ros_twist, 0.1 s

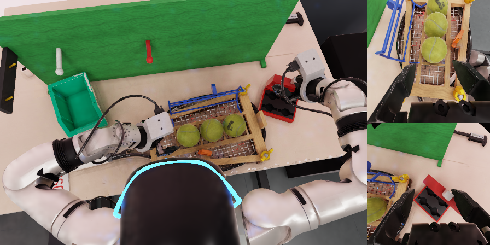R 328 -327 121, 61 17 -78, 28 -96 1, 74. L 219 9 99, 16 -70 -70, -98 -22 0, 67. Camera 59 -4 692, 31 -4 -95, -11 -99 0

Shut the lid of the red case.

right_twist: {linear: {x: -0.020, y: 0.002, z: -0.002}, angular: {x: 0.00, y: 0.01, z: -0.03}}
right_gripper: {position: 0.071}
left_twist: {linear: {x: -0.008, y: 0.129, z: -0.027}, angular: {x: 0.20, y: 0.06, z: -0.07}}
left_gripper: {position: 0.062}
